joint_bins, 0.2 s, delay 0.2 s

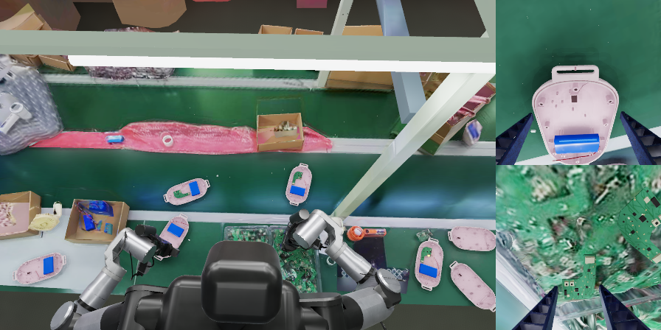R joints -24 -50 33 -118 -53 81 67, 292 -169 41, 6 17 -98, -95 31 0, 48. L joints 8 54 -9 -124 46 76 -94, 261 309 27, 16 -7 -98, 43 90 0, 102. Camera 9 -42 1337, 43 2 -90, 3 -100 -1

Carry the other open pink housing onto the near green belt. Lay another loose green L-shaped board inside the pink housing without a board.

128 128 127 126 128 128 129 46 128 128 128 128 128 128 128 202
